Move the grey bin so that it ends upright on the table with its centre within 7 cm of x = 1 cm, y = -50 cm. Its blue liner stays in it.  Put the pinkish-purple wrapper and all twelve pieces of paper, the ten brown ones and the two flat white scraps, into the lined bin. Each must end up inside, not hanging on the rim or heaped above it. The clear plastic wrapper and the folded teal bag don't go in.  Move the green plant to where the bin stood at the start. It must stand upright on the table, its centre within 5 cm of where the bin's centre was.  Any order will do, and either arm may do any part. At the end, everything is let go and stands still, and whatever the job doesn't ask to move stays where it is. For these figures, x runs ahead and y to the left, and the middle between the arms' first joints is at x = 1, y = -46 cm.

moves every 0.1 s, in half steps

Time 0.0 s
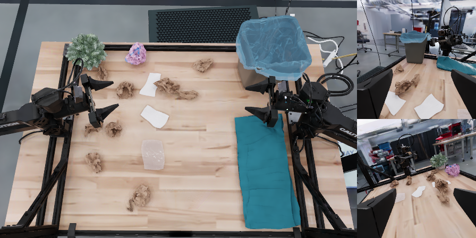C571 R551708338401505512513526596080 L445706340595500532531495405080

R498498501499502498500
R499490506494504494500
R496482509486510490500
R495472515482514486500
R493466519480520480500
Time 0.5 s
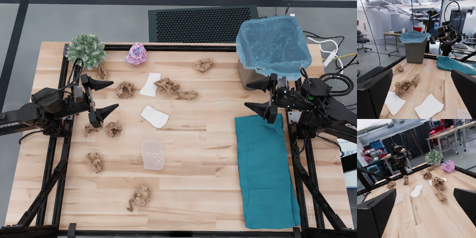C571 R551703339403514519522534592080 L445706340595500532531495405080

R493462523480524475500
R492460524480526472500
R490456525484528470500
R489456524488528470500
R489458521494528471500
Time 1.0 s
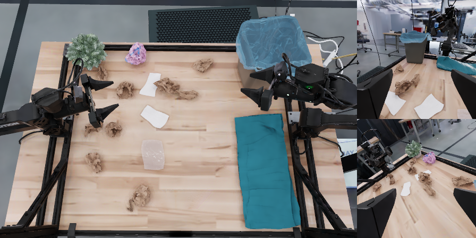C571 R548692345415540536550537578080 L445706340595500532531495405080

R488458519497526473500
R486458516501524476500
R488462515505522478500
R489468509507518481500
R490478506506514487500
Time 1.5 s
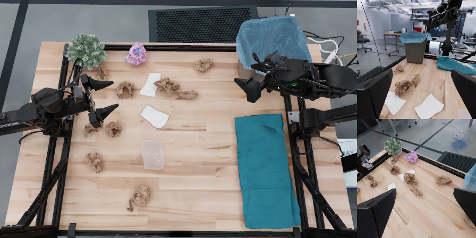C571 R545684348433554551570523568080 L445706340595500532531495405080

R494486502505508492500
R497494499
hold
hold
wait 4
R501502509500504496500
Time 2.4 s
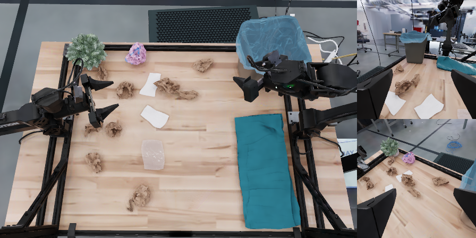C571 R544683348436556553572520566080 L445706340595500532531495405080

R503508531496514486500
R508518558493530474500
R515524580488542463500
R524528591485548457500
R535528594482550457500
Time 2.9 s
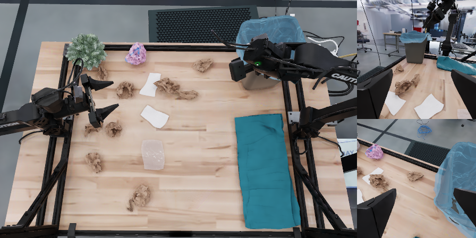C571 R548688366473574562592501540080 L445706340595500532531495405080

R540528586483548461500
R538524568484540467500
R524516542490524480500
R510506515496510493500
hold
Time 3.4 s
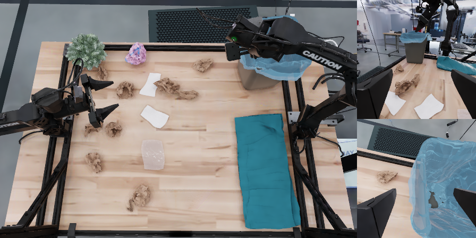C571 R554692377502582558597485517080 L445706340595500532531495405080

hold
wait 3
R503512505
R504522510
R505528511
R503524508
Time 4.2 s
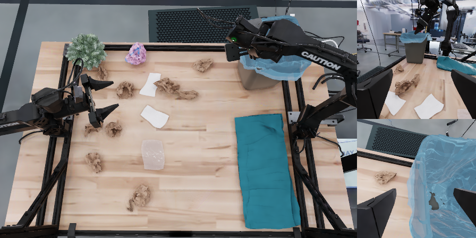C571 R555696379502582558597485517080 L445706340595500532531495405080

R505524508
R505526508
R505528508
R503522508
R504524510
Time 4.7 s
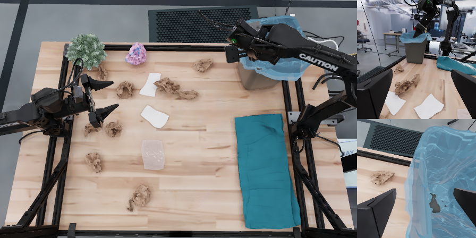C571 R556702381502582558597485517080 L445706340595500532531495405080

R505526508
R505526508
R503522508503500501500
R503514505501500502460
R501504502500500500460
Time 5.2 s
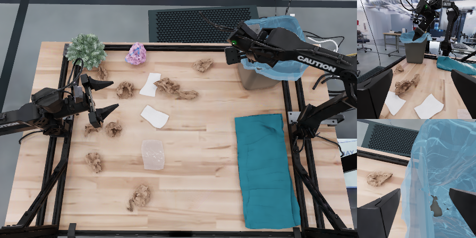C571 R557707383502581558598486517058 L445706340595500532531495405080

R500498500500500500460
R499500498500500500460
R502502499499500498465
R500500500500500500481
R500500500500500500490
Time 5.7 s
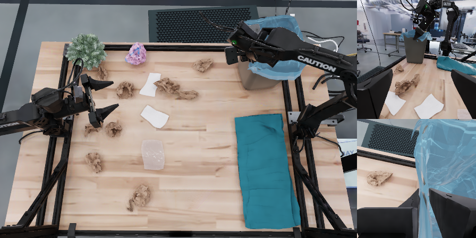C571 R557707383502581558597486517011 L445706340595500532531495405080

R500502500500500500491
R500500500500500500491
R502490499
R502476499
R500468500
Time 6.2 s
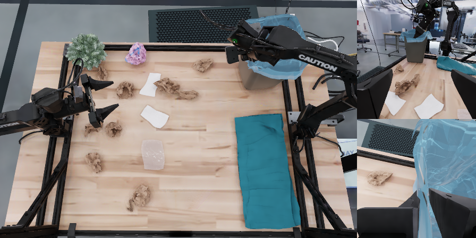C571 R557704383502581558597486517010 L445706340595500532531495405080

R501474502
R501474502
R500472500
R498468501
R500468500
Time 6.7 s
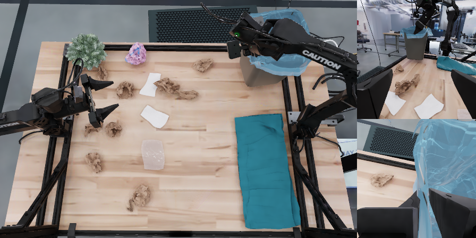C571 R557697383502581558598486517010 L445706340595500532531495405080

R500480500
R500492500
hold
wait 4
R490498495500496500491
R467498481500484500491
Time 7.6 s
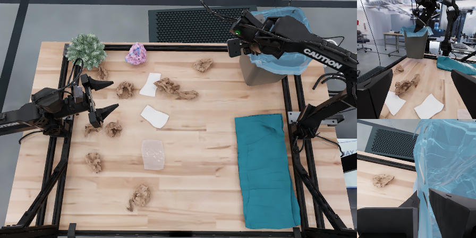C571 R555695382500581558597486519010 L445706340595500532531495405080

R434500459500468500491
R405502435499454498491
R383500408499442498491
R372500380499434498491
R373500351500426500491
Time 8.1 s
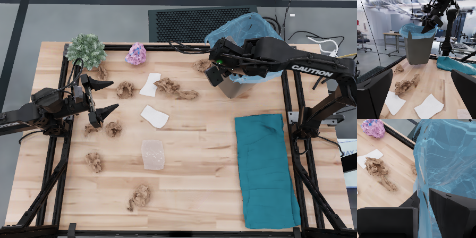C571 R529696360475582552578486561010 L445706340595500532531495405080

R383500330500424500491
R401500312500422500491
R421500304501424502491
R446500305501428502491
R467500320501436502491
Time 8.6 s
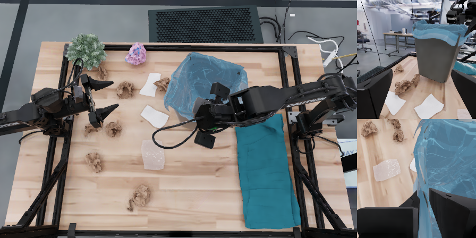C571 R509696313448582525525486596010 L445706340595500532531495405080

R483500345501448502491
R495500383501460502491
R500500429501476502491
R500500474500490500491
R500500496
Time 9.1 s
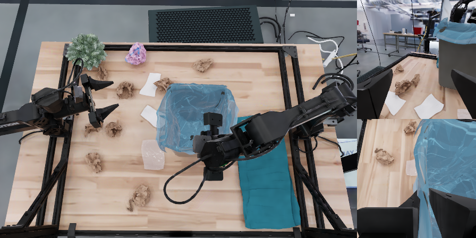C571 R508696292443581512500486599010 L445706340595500532531495405080

hold
hold
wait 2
R500514500
R498524501
R500522500
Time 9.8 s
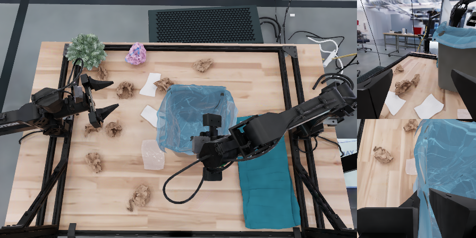C571 R508699292443581512501486599010 L445706340595500532531495405080

R500520500
R500522500
R500520500
R499518498
R500520500
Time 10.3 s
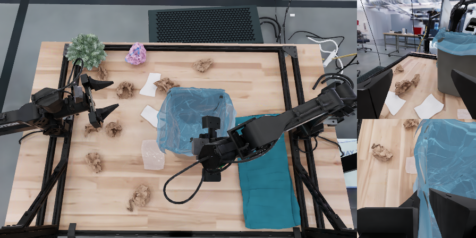C571 R508704292443581512501486599010 L445706340595500532531495405080

R500514500500500500540
R500506500500500500540
R500500500500500500540
R502500499500500500523
R502500499500500500509
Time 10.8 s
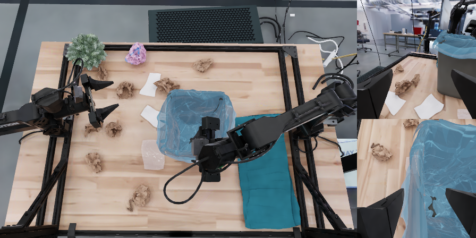C571 R508705292442581512501486599059 L445706340595500532531495405080

hold
hold
hold
hold
R503488498500500500511
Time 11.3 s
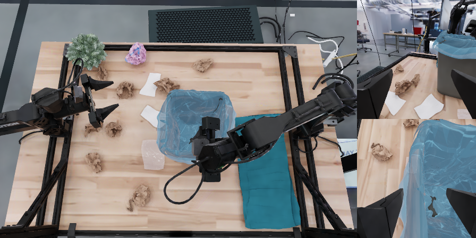C571 R508705292443581512501486599062 L445706340595500532531495405080

R507478496500500500511
R507472496500500500506
R508470495
R508470495
R505480497
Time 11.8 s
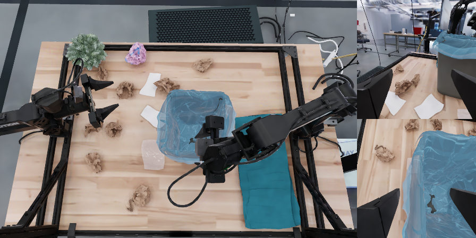C571 R510699291443581512500486599070 L445706340595500532531495405080

R505478497501502502510
R507474496500500500510
R508472495500500500507
R508472497
R508472495
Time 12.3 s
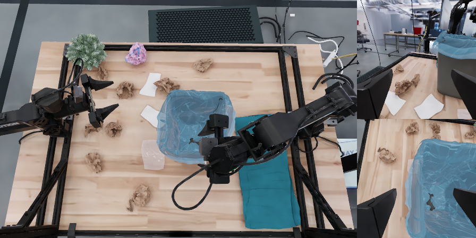C571 R512693290442581512501485599079 L445706340595500532531495405080

R507478496
R503488498
hold
hold
hold
R498500508
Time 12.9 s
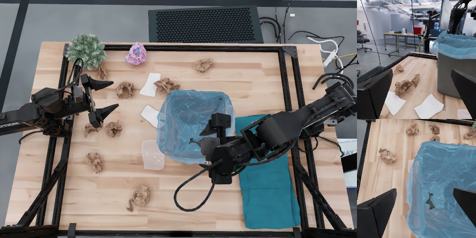C571 R513690290443581512501485599079 L445706340595500532531495405080

R500500533499506498500
R501500566496512498500
R507498597496516498500
R516500620496520498500
R530502637494524499500
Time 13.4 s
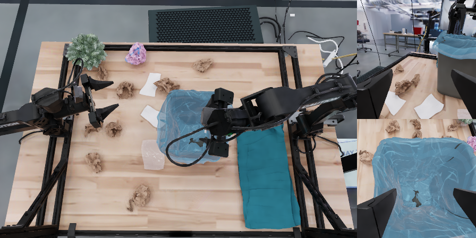C571 R515690311446582517514488598079 L445706340595500532531495405080

R544502645493528497500
R559506647492530498500
R573508643493530500500
R586512633494530502500
R592512617495530503500
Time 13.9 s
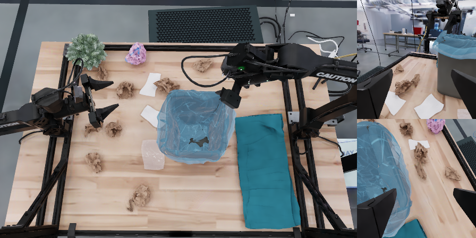C571 R532691347452584526539494592079 L445706340595500532531495405080

R596514600495528503500
R594514582496526505500
R589516567496526505500
R579516550496522505500
R565512535498518504500
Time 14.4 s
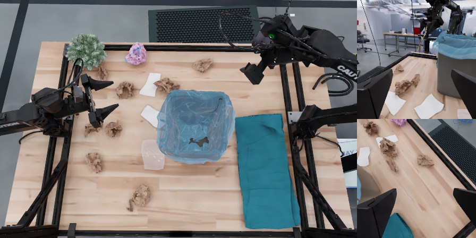C571 R552694364455583533558499581079 L445706340595500532531495405080

R548510524499512503500
R527506513499506503500
R510504505
hold
hold
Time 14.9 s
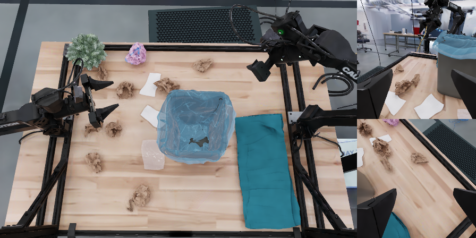C571 R558696367455582535562501578079 L445706340595500532531495405080

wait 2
L502502496499502503500
L506510487499506510500
L510520470498514523500
L512530455499522536500
L510540441500528545500
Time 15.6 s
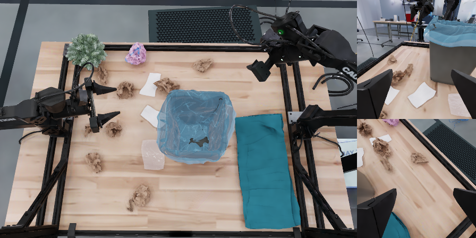C571 R558696367455582535562501578079 L447711333596518521522498402080

L507546429503534553500
L499550420505540561500
L486550414507544564500
L473550413511548566500
L460548414517550568500
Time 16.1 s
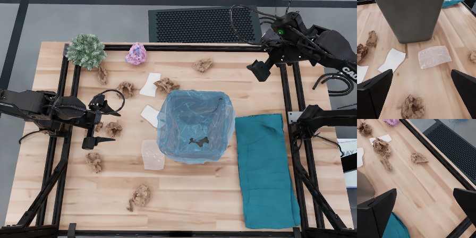C571 R558696367455582535562501578079 L444723313575565491483506402080

L452542419521550567500
L442534427524550565500
L440528439527548561500
L439520448526546557500
L443512458525542548500
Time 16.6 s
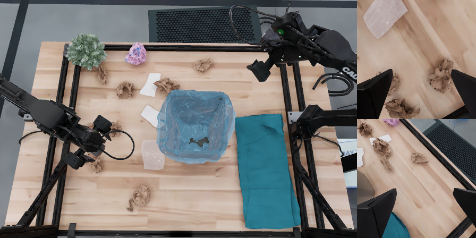C571 R558696367455582535562501578079 L430731297524596489441505419080

L448506466524536542500
L457504477521530534500
L469500484516522525500
L482500490509514514500
L492500495503506505500
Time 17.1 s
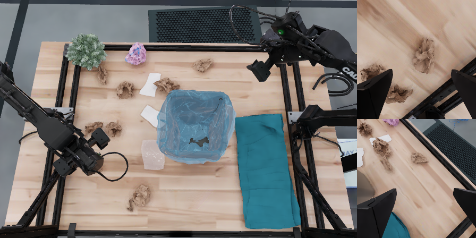C571 R558696367455582535562501578079 L421732292501600500426501433080

hold
hold
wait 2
L498524497
L497548495
L495562496
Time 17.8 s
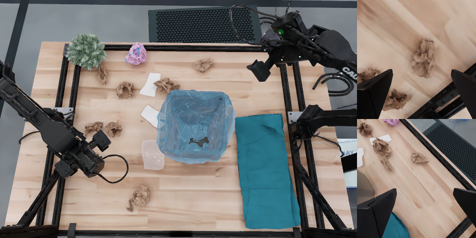C571 R558696367455582535562501578079 L421738292501600501425501434080

L498560497
L499560498
L500558500
L500554500
L500550500
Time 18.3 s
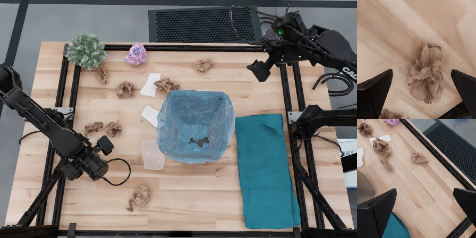C571 R558696367455582535562501578079 L421752291501600501425501434080

L500528500501500502460
L500508500501500502460
L502500499500500500460
L500500500500500500460
L500500500500500500463
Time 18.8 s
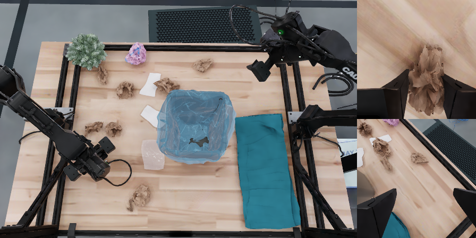C571 R558696367455582535562501578079 L421755291500600501425501434033

L500500500500500500468
L500500500500500500468
L500500500500500500468
L500460500
L500420500
L498398501
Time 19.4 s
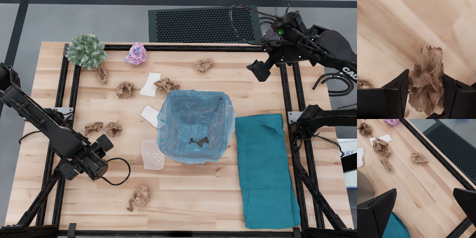C571 R558696367455582535562501578079 L421745291500600501425500434033

L499400503
L500440500
L500480500
hold
hold
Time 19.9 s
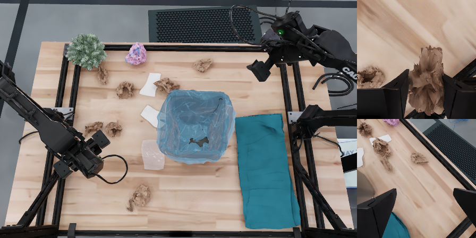C571 R558696367455582535562501578079 L421735291500600501425500434032

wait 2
L534470509495492492490
L570440517489486483490
L589422522487482480490
L585422522488484481490
L587422521488484481490
